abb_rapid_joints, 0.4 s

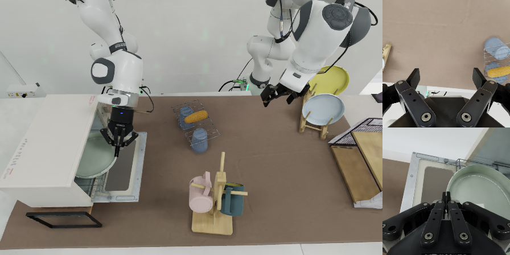R joints 24 -3 -11 -125 -59 154 56, 654 -296 254, 71 -19 -68, -1 -97 26, 3. L joints -26 3 7 -87 -5 83 -22, 519 277 348, -15 -4 -99, 14 -99 2, 88. Camera 1051 -58 916, -61 3 -80, 4 100 1
T_ROB_R: MoveAbsJ [23.5,-2.7,-11.3,-124.7,-58.8,154.2,55.6], vmax, fine, tool0;
T_ROB_R: g_MoveTo 3.5;
T_ROB_L: MoveAbsJ [-26.2,2.9,7.0,-87.1,-4.7,83.4,-21.6], vmax, fine, tool0;
T_ROB_L: g_MoveTo 87.6;

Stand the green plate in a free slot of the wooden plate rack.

T_ROB_R: MoveAbsJ [23.7,-3.5,-11.2,-124.7,-57.4,153.4,54.4], vmax, fine, tool0;
T_ROB_R: g_MoveTo 0.0;
